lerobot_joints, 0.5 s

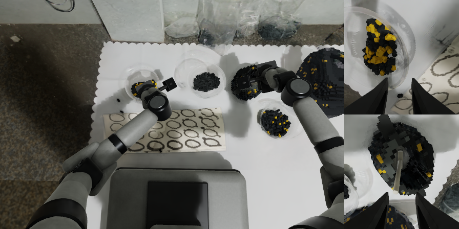R joints -26 49 -31 -89 -41 4 -61, 543 -299 164, 29 -2 -96, 93 26 27, 33. L joints -19 17 -47 -91 -43 76 -49, 482 135 100, 26 17 -95, -81 -50 -31, 29. Camera 198 9 939, 25 3 -97, 4 -100 -2
{"right_j1.pos": -25.9, "right_j2.pos": 48.8, "right_j3.pos": -31.4, "right_j4.pos": -88.8, "right_j5.pos": -41.0, "right_j6.pos": 3.9, "right_j7.pos": -60.7, "right_grip.pos": 36, "left_j1.pos": -19.3, "left_j2.pos": 17.3, "left_j3.pos": -47.1, "left_j4.pos": -91.1, "left_j5.pos": -42.9, "left_j6.pos": 75.7, "left_j7.pos": -48.9, "left_grip.pos": 33}

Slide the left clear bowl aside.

{"right_j1.pos": -25.9, "right_j2.pos": 63.9, "right_j3.pos": -33.7, "right_j4.pos": -113.0, "right_j5.pos": -24.3, "right_j6.pos": 36.3, "right_j7.pos": -70.4, "right_grip.pos": 38, "left_j1.pos": -16.2, "left_j2.pos": 12.5, "left_j3.pos": -42.1, "left_j4.pos": -81.5, "left_j5.pos": -43.9, "left_j6.pos": 67.2, "left_j7.pos": -45.0, "left_grip.pos": 33}
